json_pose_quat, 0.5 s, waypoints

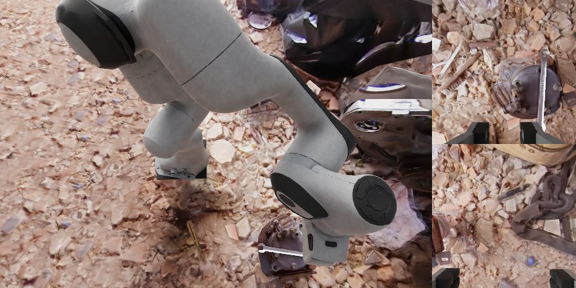R 333 -309 349, 2 -1 -100, 1 -100 1, 78. L 317 32 326, 0 0 -100, -16 -99 0, 26. Camera 91 -18 927, 1 41 -91, 100 -3 0
{"right": {"position": [0.333, -0.309, 0.349], "rotation": [0.005, 1.000, 0.004, 0.008], "gripper": 0.078}, "left": {"position": [0.317, 0.032, 0.326], "rotation": [0.001, -0.997, 0.081, 0.000], "gripper": 0.026}}

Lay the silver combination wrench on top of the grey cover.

{"done": true}
